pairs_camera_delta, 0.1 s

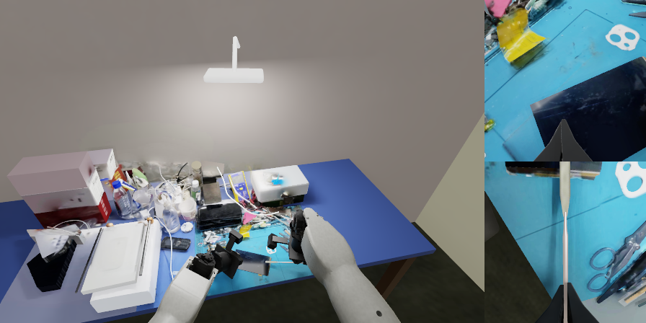R 185 340 820, -1 80 60, 19 -59 78, 3. L -17 346 868, 48 19 86, 78 36 -51, 0. Base. Camera 807, -1 -81 -59

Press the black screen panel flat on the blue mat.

R: position x=-5 y=-5 z=-2 rotation rx=-1.7 ry=-4.2 rz=-7.1 grip=-3 | L: position x=+0 y=+5 z=+2 rotation rx=-0.2 ry=-0.4 rz=+0.1
